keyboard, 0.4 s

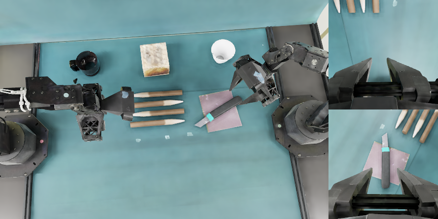R 209 822 282, -49 82 -29, -52 -1 85, 45. L -198 816 209, 3 100 0, 6 0 -100, 28. Camera 965, -1 96 28, 100 1 0

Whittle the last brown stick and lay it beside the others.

-
